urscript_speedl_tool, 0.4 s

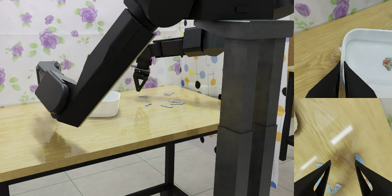R -35 324 1422, -19 98 0, 6 1 100, 63. L -350 319 1197, -7 78 62, 99 0 10, 8. Camera 381, 0 25 97, 100 0 0

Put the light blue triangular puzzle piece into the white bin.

speedl(in_tool([-0.050, 0.072, 0.029, -0.02, -0.10, 0.05]), a=5) # right
rq_move(87) # right
speedl(in_tool([0.000, 0.000, 0.000, 0.00, 0.00, 0.00]), a=5) # left
rq_move(248) # left
